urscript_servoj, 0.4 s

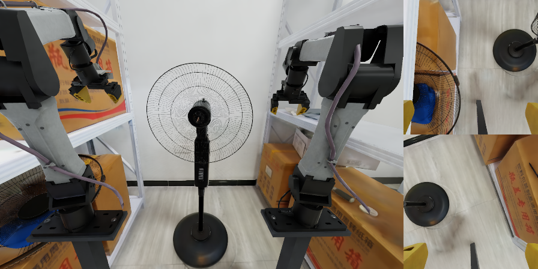R joints -12 82 90 -71 7 7, 315 -395 1021, 43 -20 -88, -35 -94 4, 79. L joints 14 77 99 -84 6 12, 275 361 1066, 47 1 -88, 1 -100 0, 94. Camera -308 -4 1127, 95 -3 -32, -3 -100 2
servoj([-0.2043, 1.4253, 1.5712, -1.2380, 0.1162, 0.1148]) # right
rq_move(41) # right
servoj([0.2392, 1.3519, 1.7202, -1.4660, 0.1079, 0.2126]) # left
rq_move(0) # left

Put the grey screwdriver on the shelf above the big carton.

servoj([-0.2288, 1.5629, 1.4793, -1.0733, 0.3491, 0.4464]) # right
rq_move(44) # right
